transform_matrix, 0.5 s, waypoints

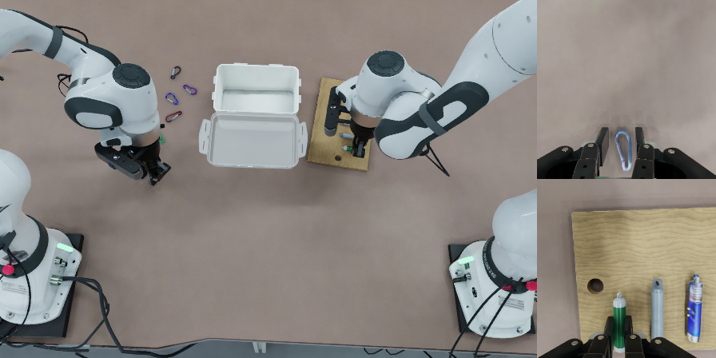R 313 -230 30, 0 0 -100, 99 -17 0, 13. L 217 303 23, -18 10 -98, 52 86 -1, 32. Camera -271 -11 1123, 41 1 -91, 3 -100 1
right matrix: 0.171 0.985 -0.003 0.313 0.985 -0.171 -0.002 -0.230 -0.003 -0.003 -1.000 0.030; gripper: 0.013
left matrix: -0.838 0.516 -0.180 0.217 0.507 0.857 0.096 0.303 0.204 -0.011 -0.979 0.023; gripper: 0.032

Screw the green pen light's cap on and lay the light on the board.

right matrix: 0.171 0.985 0.001 0.312 0.985 -0.171 -0.004 -0.231 -0.003 0.001 -1.000 0.031; gripper: 0.000
left matrix: -0.834 0.523 -0.176 0.219 0.513 0.853 0.100 0.303 0.202 -0.007 -0.979 0.023
